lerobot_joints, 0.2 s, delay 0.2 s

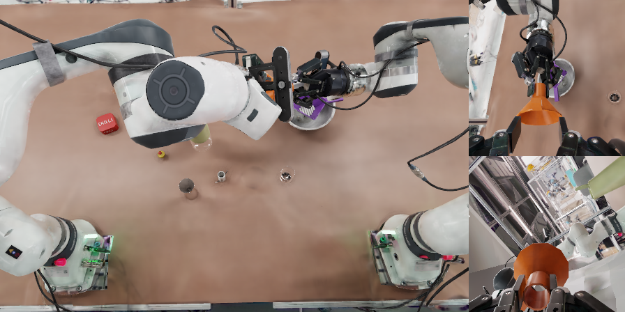R joints 12 9 5 -141 99 79 -31, 345 -124 363, -26 93 26, -54 9 -84, 30. L joints -34 -11 -35 -118 18 142 11, 271 -61 466, 47 -41 -78, -88 -9 -47, 45. Camera -82 9 1055, 33 0 -94, -1 -100 -1
{"right_j1.pos": 11.7, "right_j2.pos": 8.7, "right_j3.pos": 5.0, "right_j4.pos": -141.2, "right_j5.pos": 99.3, "right_j6.pos": 78.7, "right_j7.pos": -30.7, "right_grip.pos": 35, "left_j1.pos": -33.7, "left_j2.pos": -10.7, "left_j3.pos": -35.4, "left_j4.pos": -117.6, "left_j5.pos": 17.9, "left_j6.pos": 141.9, "left_j7.pos": 10.5, "left_grip.pos": 53}

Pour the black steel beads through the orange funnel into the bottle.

{"right_j1.pos": 11.8, "right_j2.pos": 8.6, "right_j3.pos": 4.9, "right_j4.pos": -141.8, "right_j5.pos": 99.5, "right_j6.pos": 79.0, "right_j7.pos": -30.7, "right_grip.pos": 0, "left_j1.pos": -33.6, "left_j2.pos": -8.5, "left_j3.pos": -35.6, "left_j4.pos": -115.1, "left_j5.pos": 21.1, "left_j6.pos": 141.3, "left_j7.pos": 8.0, "left_grip.pos": 53}
